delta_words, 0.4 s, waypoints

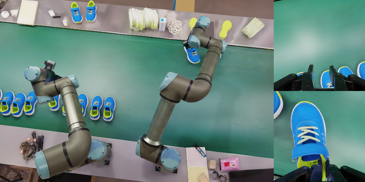R 363 1658 891, -13 99 -3, -96 -14 -25, 7. L -481 1485 592, 13 94 31, 93 0 -37, 35. Camera 1714, 0 95 32, 100 0 0

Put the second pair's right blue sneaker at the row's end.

R left 96 up 23 near 42 tipaway 1 ccw 25 tipright 1 close 7 L right 0 open 1
